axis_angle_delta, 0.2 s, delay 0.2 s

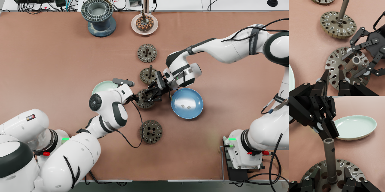R 265 13 47, -27 81 -52, 96 21 -17, 50. L 254 80 96, 40 -40 -83, -32 -90 29, 21. Camera -93 25 1043, 34 0 -94, 0 -100 0

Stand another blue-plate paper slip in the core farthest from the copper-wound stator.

right position: 1.1 -3.3 3.1; rotation: 0.66 -0.31 0.69 5.7; gripper: 5.0
left position: -4.5 1.6 2.5; rotation: 0.04 0.03 -1.00 19.6; gripper: 4.7
